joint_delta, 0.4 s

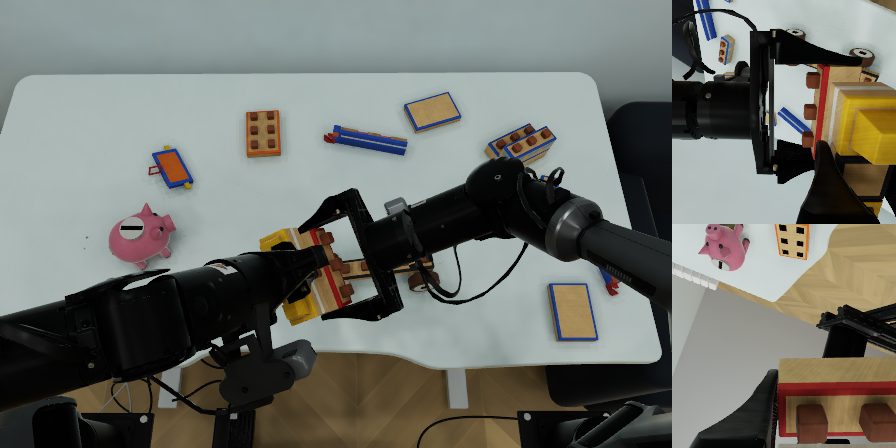R joints 30 94 -50 74 56 42, 191 21 273, -19 84 -50, -89 -36 -27, 95. L joints -70 69 -55 22 50 80, 166 45 335, 40 -42 -82, -20 83 -52, 31. Camera -3 6 854, 40 -1 -92, 0 -100 1

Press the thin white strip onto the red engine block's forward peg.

R500500500500500500459 L504509517508477508469
